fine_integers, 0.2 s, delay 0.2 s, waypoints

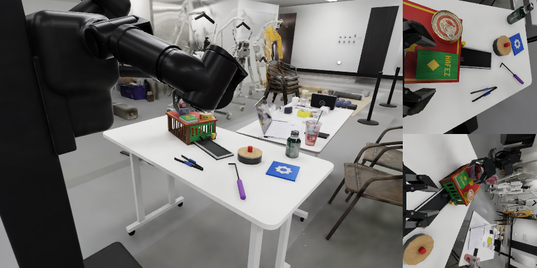R 410 -146 260, 71 49 -51, 57 -82 1, 38. L 541 114 181, -10 -51 -86, -98 21 -1, 81. Camera -326 -869 542, 66 66 -36, 70 -71 0
41048,-14616,26036,-23880,-7473,-13687,3845,54141,11400,18119,16879,-20921,4819,8119

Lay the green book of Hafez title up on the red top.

41044,-14592,26013,-23904,-7487,-13694,3866,52342,15903,22652,18799,-18525,6963,8272
